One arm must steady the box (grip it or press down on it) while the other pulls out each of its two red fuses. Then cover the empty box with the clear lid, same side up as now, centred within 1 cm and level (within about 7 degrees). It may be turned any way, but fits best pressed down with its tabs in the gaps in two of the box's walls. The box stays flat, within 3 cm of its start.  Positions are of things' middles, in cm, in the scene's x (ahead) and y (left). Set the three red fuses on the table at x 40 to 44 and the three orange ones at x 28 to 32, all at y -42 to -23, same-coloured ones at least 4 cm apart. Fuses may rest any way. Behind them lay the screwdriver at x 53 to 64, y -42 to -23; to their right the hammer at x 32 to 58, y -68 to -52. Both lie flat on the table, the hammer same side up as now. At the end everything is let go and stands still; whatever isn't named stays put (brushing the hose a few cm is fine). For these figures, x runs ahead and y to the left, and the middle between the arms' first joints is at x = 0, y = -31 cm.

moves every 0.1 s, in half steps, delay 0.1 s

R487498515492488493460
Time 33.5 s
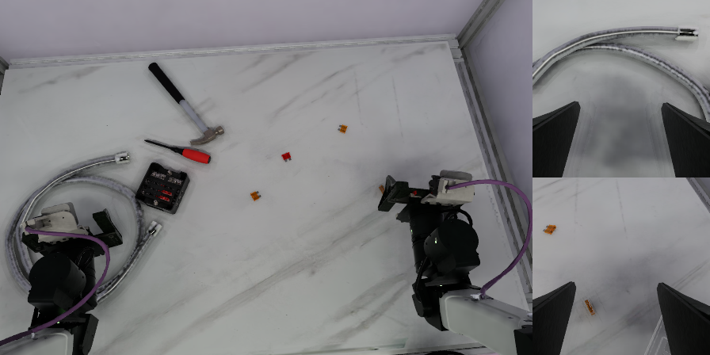C570 R574674312510518598599505489085 L404681297467527591594509532084

R476496530487474487460
R464488545481464481469
R458476557482456479500
R454480555480452476500
R452488549476450476500
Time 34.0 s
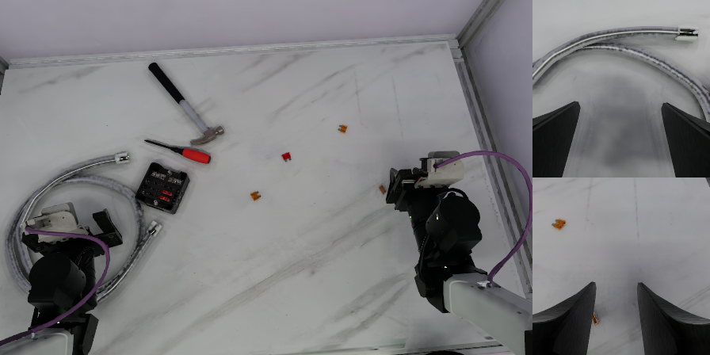C570 R569672320496527596600495505043 L404681297467527591594509532084

R453496543474450476500
R451502540470450476500
R451510538468450475500
R453512537468450475500
R453510535470450476500
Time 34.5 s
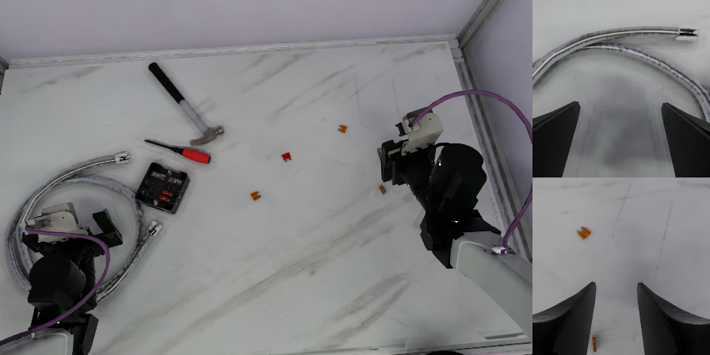C570 R561669331476542588593485533043 L404681297467527591594509532084

R454510531470448476500
R454508531470448476500
R454506529470448476500
R452506526468448477500
R448506522468448477500
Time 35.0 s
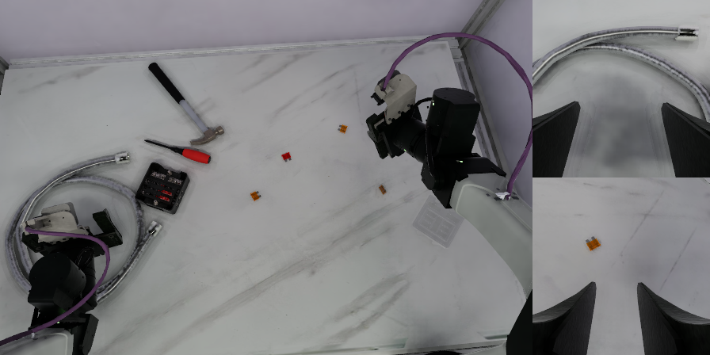C570 R556668342462558572578478558043 L404681297467527591594509532084

R444506518466446477500
R445508514466446477500
R447512508464448477500
R450518504463448479500
R459540491461456483500
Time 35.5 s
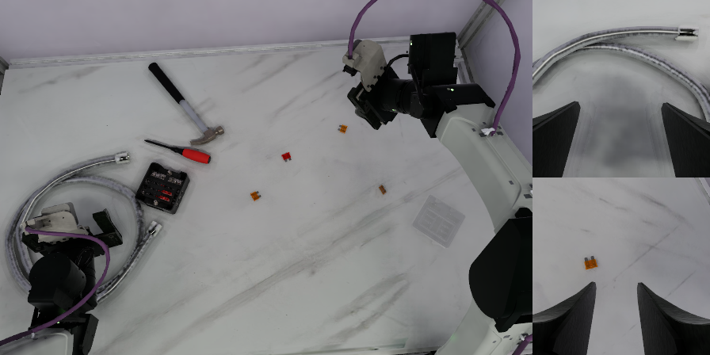C570 R548666354455573552556478580043 L404681297467527591594509532084

R466554477461462487500
R475560464463472489500
R481550462470480494500
R482534467478486498500
R484522473484490501500
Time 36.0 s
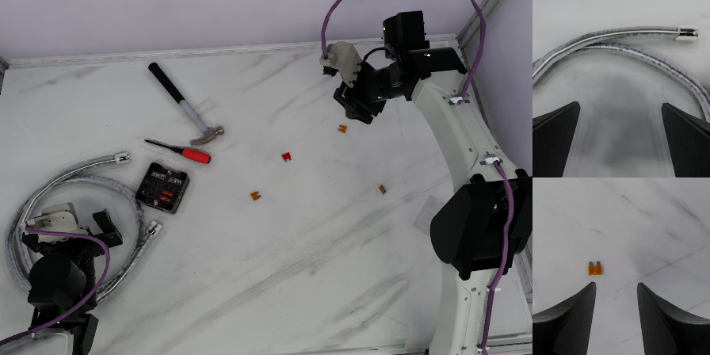C570 R545677353456584531543489590043 L404681297467527591594509532084

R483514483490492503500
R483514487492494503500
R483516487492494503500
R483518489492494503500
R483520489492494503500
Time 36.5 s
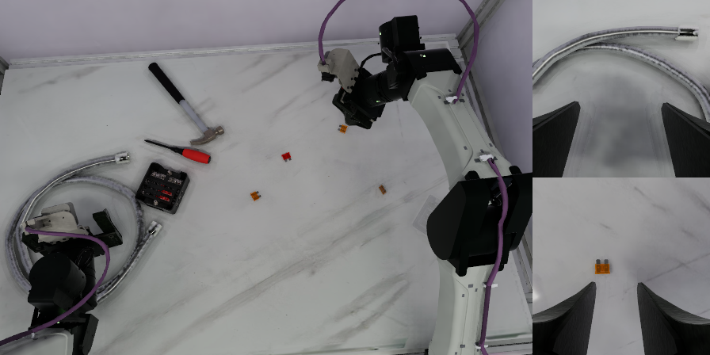C570 R545679353456585528542492590043 L404681297467527591594509532084

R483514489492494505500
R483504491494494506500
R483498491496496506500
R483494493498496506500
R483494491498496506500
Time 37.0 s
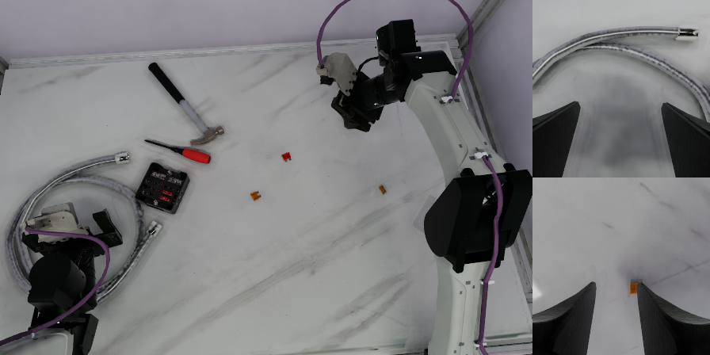C570 R545682352456586526542493591043 L404681297467527591594509532084

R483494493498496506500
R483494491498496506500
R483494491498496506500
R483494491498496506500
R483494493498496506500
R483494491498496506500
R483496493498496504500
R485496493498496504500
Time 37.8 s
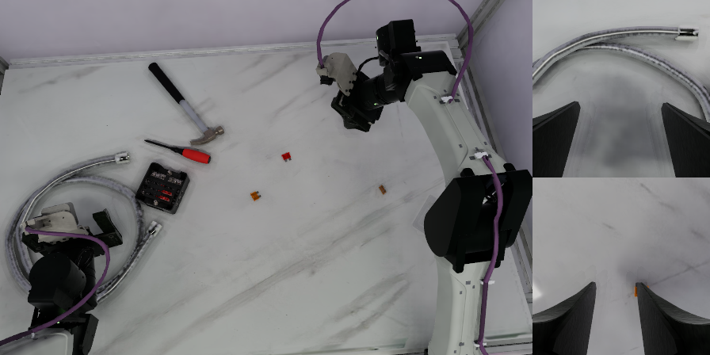C570 R545682352456586526541494591043 L404681297467527591594509532084

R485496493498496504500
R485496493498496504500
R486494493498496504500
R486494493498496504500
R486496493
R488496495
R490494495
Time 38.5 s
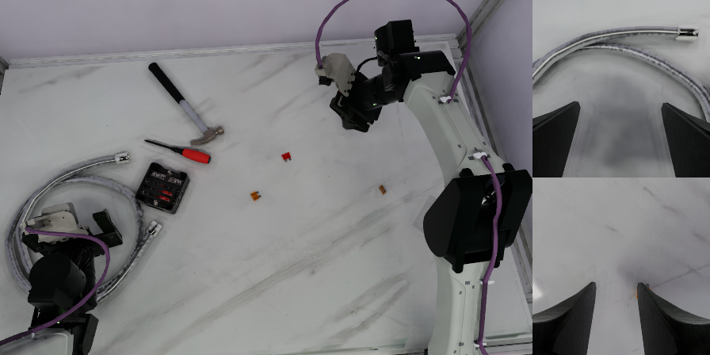C570 R544682352455586526541494591043 L404681297467527591594509532084

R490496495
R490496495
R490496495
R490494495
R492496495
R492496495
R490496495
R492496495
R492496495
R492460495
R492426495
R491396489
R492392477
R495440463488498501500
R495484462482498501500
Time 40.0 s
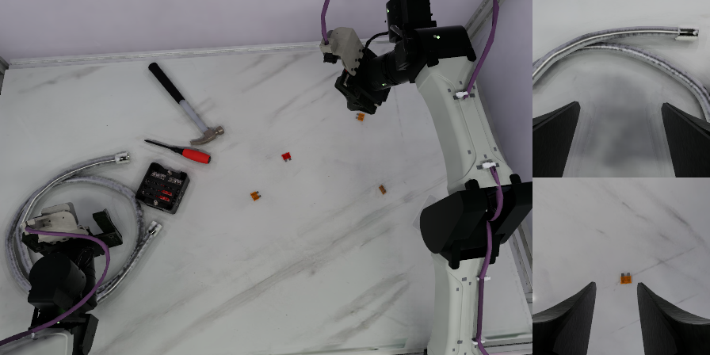C570 R544662355454583533541487590043 L404681297467527591594509532084

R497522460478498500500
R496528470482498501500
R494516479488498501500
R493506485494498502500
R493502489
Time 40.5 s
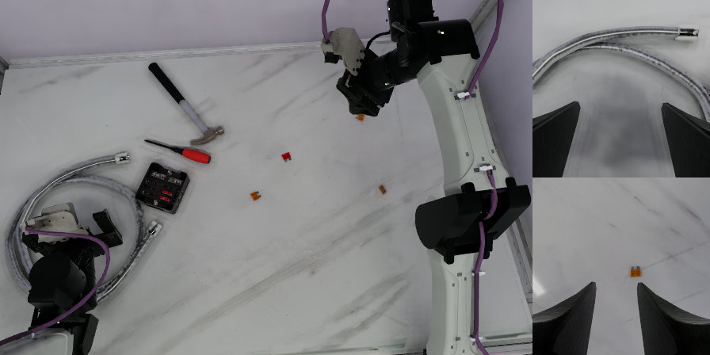C570 R544664351455585526541494591043 L404681297467527591594509532084

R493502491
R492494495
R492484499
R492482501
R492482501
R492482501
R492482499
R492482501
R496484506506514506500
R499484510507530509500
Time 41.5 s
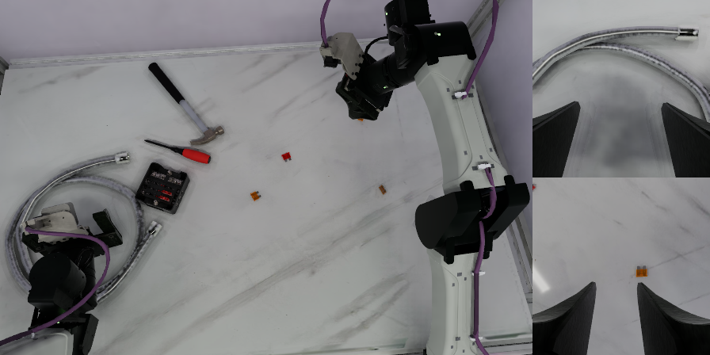C570 R544667350455586523541497591043 L404681297467527591594509532084

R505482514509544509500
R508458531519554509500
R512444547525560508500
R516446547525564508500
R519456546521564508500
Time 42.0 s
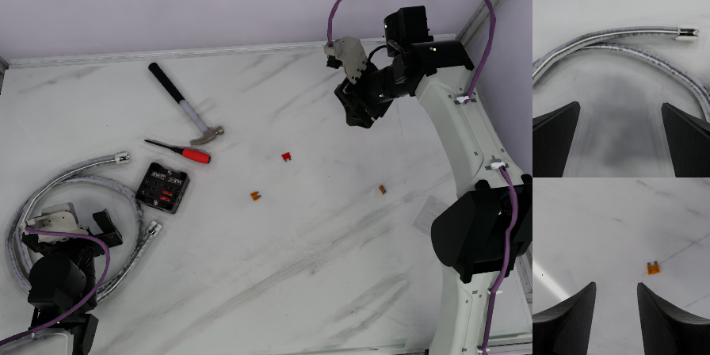C570 R545670349459585533563500577043 L404681297467527591594509532084

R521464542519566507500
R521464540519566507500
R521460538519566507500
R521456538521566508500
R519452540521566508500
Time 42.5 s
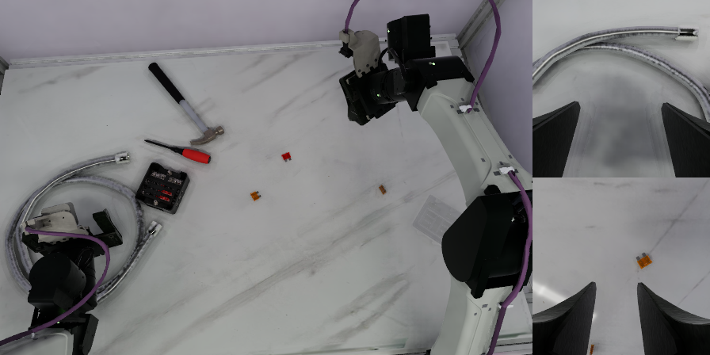C570 R549672352472584547586500551043 L404681297467527591594509532084

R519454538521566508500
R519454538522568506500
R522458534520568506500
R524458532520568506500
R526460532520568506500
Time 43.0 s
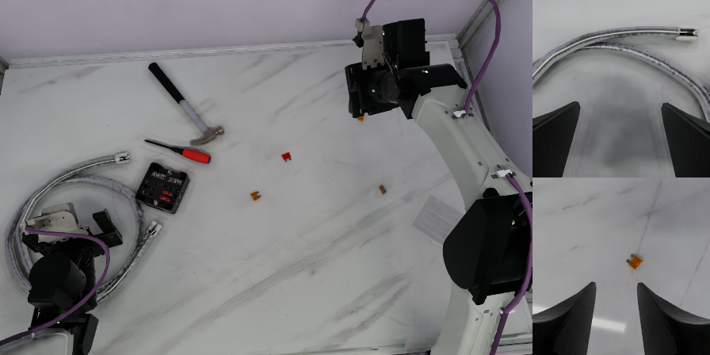C570 R551673355488581557598502519043 L404681297467527591594509532084

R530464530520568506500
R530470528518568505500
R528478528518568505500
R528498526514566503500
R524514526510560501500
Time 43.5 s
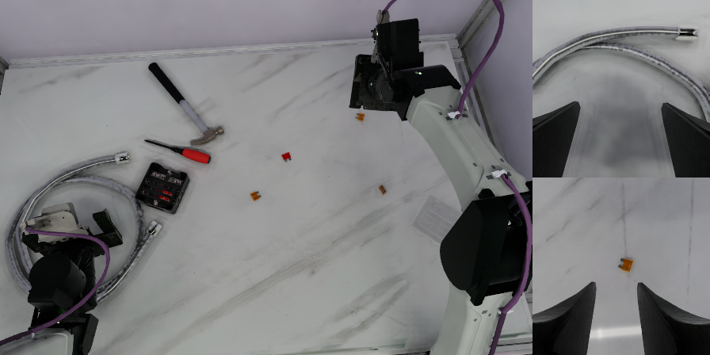C570 R554672357506579561599504485043 L404681297467527591594509532084

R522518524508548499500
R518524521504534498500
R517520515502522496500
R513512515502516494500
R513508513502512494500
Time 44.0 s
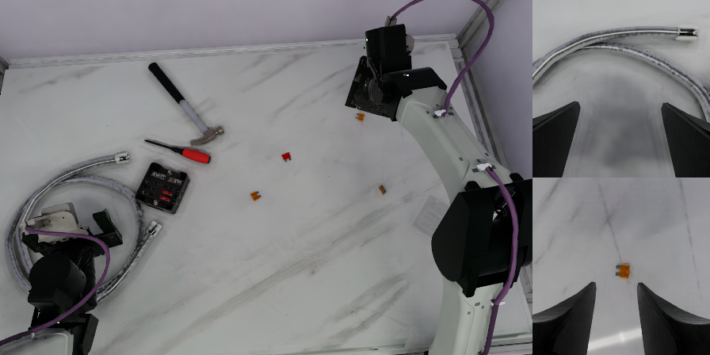C570 R556678358515580558595505469043 L404681297467527591594509532084

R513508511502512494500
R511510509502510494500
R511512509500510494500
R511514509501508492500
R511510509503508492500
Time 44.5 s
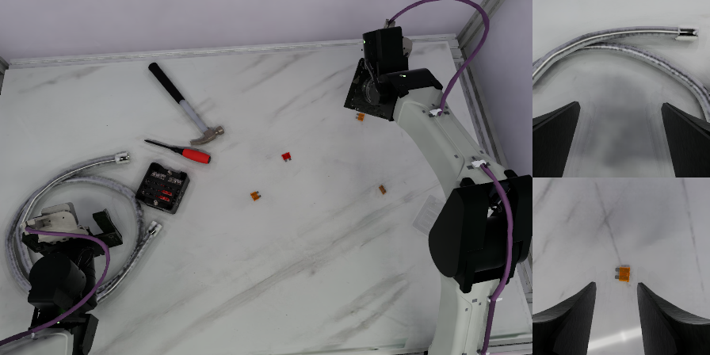C570 R556681358515581556595504468043 L404681297467527591594509532084

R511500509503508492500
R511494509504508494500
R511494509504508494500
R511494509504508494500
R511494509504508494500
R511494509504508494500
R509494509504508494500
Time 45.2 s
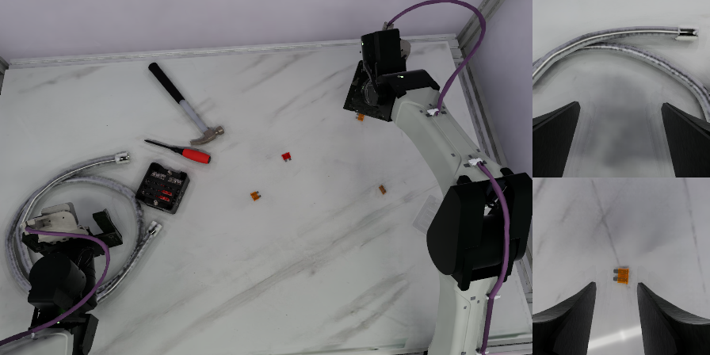C570 R556682358517581556594503467043 L404681297467527591594509532084

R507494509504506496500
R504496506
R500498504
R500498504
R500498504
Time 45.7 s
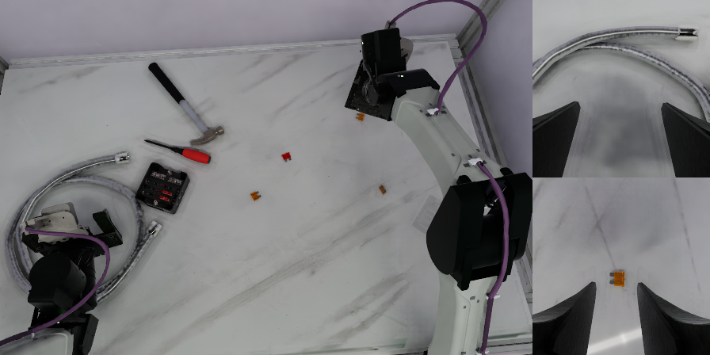C570 R557681359519580556594502465043 L404681297467527591594509532084

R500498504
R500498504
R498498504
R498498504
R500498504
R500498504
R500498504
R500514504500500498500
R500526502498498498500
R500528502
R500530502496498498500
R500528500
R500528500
